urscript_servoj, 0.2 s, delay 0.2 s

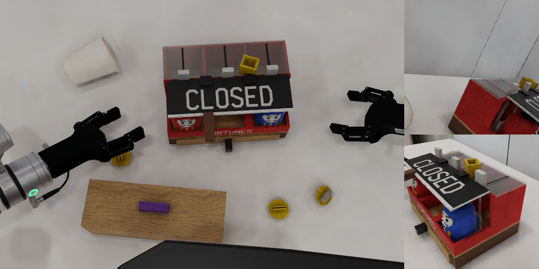R joints 46 108 -139 40 -14 -94 49, 395 -249 62, 45 65 -61, 82 -58 -1, 64. L joints -34 -119 163 -22 -26 91 -69, 390 123 93, 52 -81 -25, -70 -58 41, 64. Camera 105 21 764, 36 -3 -93, -8 -100 0
servoj([0.8020, 1.8798, -2.4302, 0.6908, -0.2470, -1.6341, 0.8563]) # right
rq_move(0) # right
servoj([-0.5867, -2.0735, 2.8431, -0.3830, -0.4452, 1.5967, -1.1973]) # left
rq_move(0) # left

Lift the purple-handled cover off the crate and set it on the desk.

servoj([0.9642, 1.7697, -2.1726, 0.7469, -0.6410, -1.6522, 0.8573]) # right
